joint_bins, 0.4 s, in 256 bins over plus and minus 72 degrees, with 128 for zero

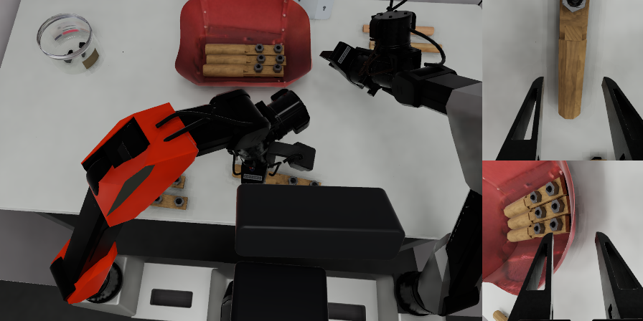R joints 18 117 -73 -5 15 50, 456 -129 106, 63 51 -59, -10 -70 -71, 31. L joints -53 122 -94 51 -5 43, 220 3 67, -1 -25 -97, -98 17 -3, 46. Camera -41 48 800, 35 0 -94, 4 -100 1

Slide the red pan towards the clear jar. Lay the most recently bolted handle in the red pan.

127 136 128 112 130 121 74 121 153 75 172 141 123 114
